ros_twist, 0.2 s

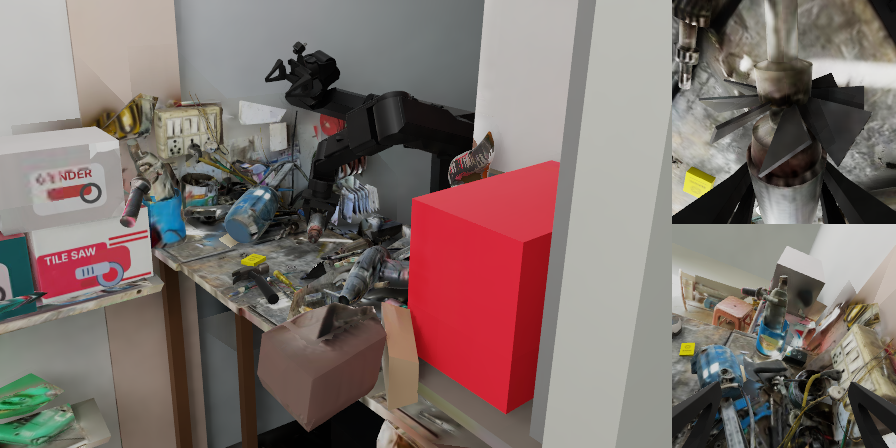R 344 -285 408, 94 3 -33, 14 -94 31, 100. L 394 1 66, 11 -10 -99, -77 62 -15, 44. Camera 1367 1558 740, -52 -78 -34, -83 55 0

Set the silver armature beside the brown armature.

right_twist: {linear: {x: 0.000, y: 0.000, z: 0.000}, angular: {x: 0.00, y: 0.00, z: 0.00}}
right_gripper: {position: 0.099}
left_twist: {linear: {x: -0.015, y: 0.024, z: -0.004}, angular: {x: 0.01, y: 0.01, z: -0.72}}
left_gripper: {position: 0.000}
